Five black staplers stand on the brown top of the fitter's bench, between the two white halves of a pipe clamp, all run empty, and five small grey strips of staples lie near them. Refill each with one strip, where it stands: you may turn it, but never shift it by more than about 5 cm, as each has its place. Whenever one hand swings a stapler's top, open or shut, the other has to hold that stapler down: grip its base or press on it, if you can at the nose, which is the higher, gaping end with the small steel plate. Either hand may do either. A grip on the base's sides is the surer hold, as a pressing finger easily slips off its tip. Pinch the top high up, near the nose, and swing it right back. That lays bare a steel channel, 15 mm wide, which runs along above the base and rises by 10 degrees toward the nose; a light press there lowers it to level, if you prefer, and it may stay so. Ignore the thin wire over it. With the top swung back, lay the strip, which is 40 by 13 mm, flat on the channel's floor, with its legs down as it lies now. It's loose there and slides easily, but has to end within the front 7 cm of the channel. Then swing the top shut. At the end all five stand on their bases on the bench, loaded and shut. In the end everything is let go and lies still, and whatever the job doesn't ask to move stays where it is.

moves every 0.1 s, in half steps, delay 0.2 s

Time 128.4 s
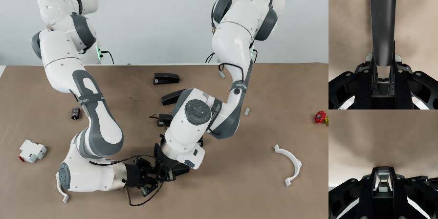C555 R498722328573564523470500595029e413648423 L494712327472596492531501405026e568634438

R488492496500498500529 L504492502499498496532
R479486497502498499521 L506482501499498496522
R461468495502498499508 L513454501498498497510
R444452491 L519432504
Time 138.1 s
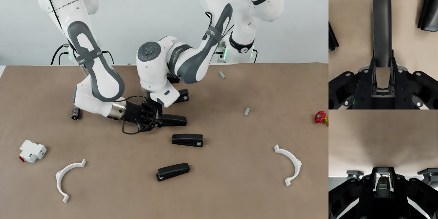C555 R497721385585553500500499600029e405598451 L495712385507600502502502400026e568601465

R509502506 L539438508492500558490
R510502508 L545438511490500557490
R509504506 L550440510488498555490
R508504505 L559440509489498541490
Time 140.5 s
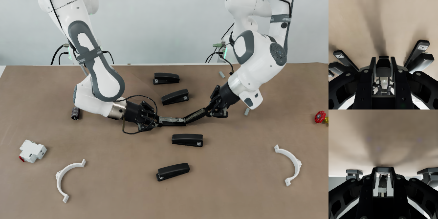C555 R498721385585553501499500600029e405598451 L543704385457590503499504400026e593586483

L526546500492498495490
L519542500493498497490
L516540499493498497490
L513540498493498497490
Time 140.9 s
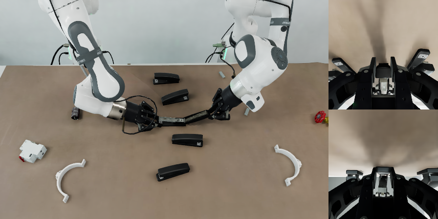C555 R498721385585553501499500600029e405599451 L545708385458591503500503400026e593586482

L512538500493498497490
L509538499493498497490
L509540499492498498490
L506534498492498498540
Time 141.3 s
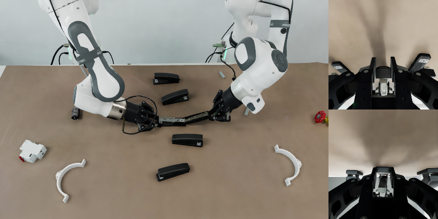C555 R498721385585553501499500600029e405599451 L546710385458591503500504400026e593586481

L506530498493498497540
L504526499493498497540
L504520499493498497530
L503512498492500498518
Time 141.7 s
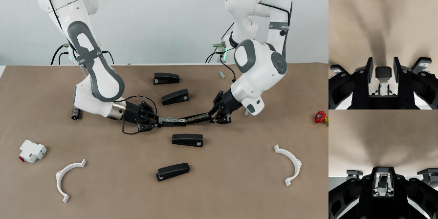C555 R497721385585553501499500600029e405599451 L546713386458591503500504400042e592587479

L505508497492500498506
L504504499492498498500
L504504502
L505500504
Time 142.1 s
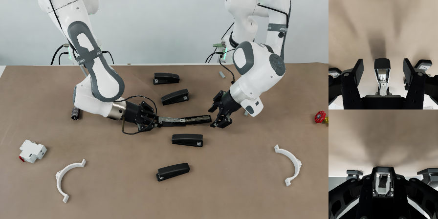C555 R497721385585553501499500600029e405599451 L546715385458591502500502400066e592587478

L503496505
L504494502
L502492503
L502492503
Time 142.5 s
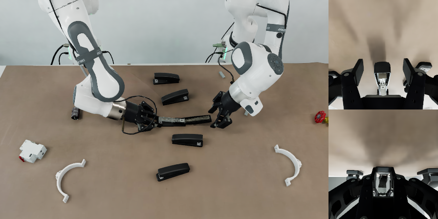C555 R497721385585553501499500600029e405599451 L547716385459591500501500400066e592587478

L502492503
L502494503
L501498502
hold
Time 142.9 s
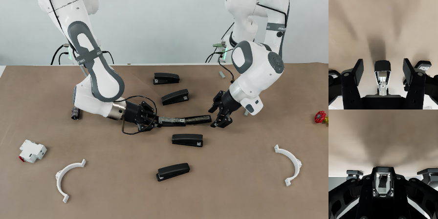C555 R497721385585553501499500600029e405599451 L547715385459591499501500400066e592587479

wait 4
L499488498
L499474498
L503444501499508498500
L508414505496514498500
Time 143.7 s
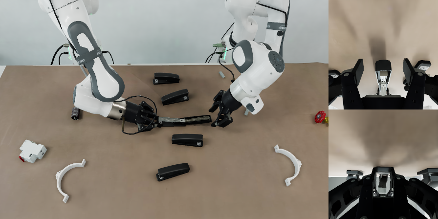C555 R497721385585553501499500600029e405599451 L547715385459591499501499400066e592586481

L528412510486540490500
L550422515475564483500
L566450521470584479493
L577478526467596476493
